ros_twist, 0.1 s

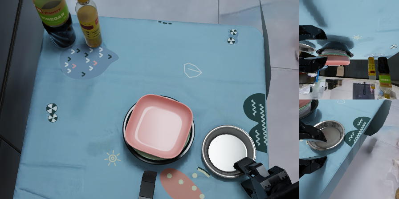R 334 -214 23, 40 23 -88, -76 -45 -47, 10. L 298 -10 60, 92 -10 -37, 37 -4 93, 14. Camera 152 -21 924, 35 2 -93, 7 -100 0

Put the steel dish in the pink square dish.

right_twist: {linear: {x: -0.001, y: 0.004, z: 0.002}, angular: {x: 0.01, y: 0.00, z: 0.03}}
right_gripper: {position: 0.000}
left_twist: {linear: {x: 0.000, y: 0.000, z: 0.000}, angular: {x: 0.00, y: 0.00, z: 0.00}}
left_gripper: {position: 0.014}
